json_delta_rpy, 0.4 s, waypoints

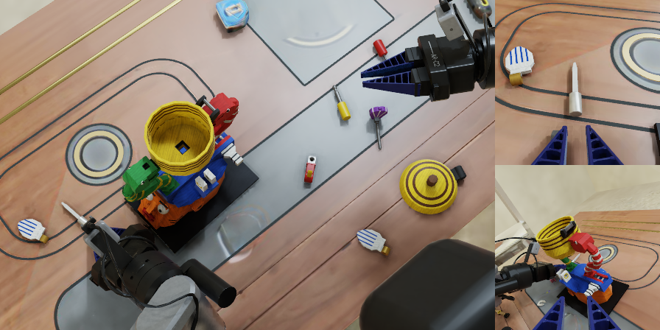R 397 -257 273, 57 81 -12, 71 -56 -42, 20. L 536 200 30, 86 14 -49, 18 -98 3, 18. Camera 142 183 1201, 26 -21 -94, -63 -78 0

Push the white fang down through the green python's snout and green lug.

{"right": {"position": {"x": -0.1, "y": -0.3, "z": 0.4}, "grip": 0.19}, "left": {"position": {"x": 32.4, "y": 6.3, "z": -19.1}, "rotation": {"roll": 0.7, "pitch": -0.2, "yaw": 0.5}}}
